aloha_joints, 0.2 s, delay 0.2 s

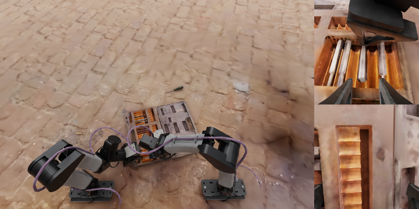R joints 65 108 61 -37 20 51, 193 -26 34, 35 -5 -94, 21 -97 13, 90. L joints -33 84 4 38 34 26, 164 92 41, 22 -81 -55, -96 -26 0, 29. Camera -121 0 933, 56 0 -83, -1 -100 0
[-0.579, 1.469, 0.076, 0.669, 0.591, 0.458, 0.33, 1.138, 1.880, 1.072, -0.654, 0.342, 0.888, 1.00]

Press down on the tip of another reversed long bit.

[-0.631, 1.551, 0.114, 0.736, 0.526, 0.392, 0.33, 1.141, 1.914, 1.073, -0.649, 0.336, 0.882, 1.00]
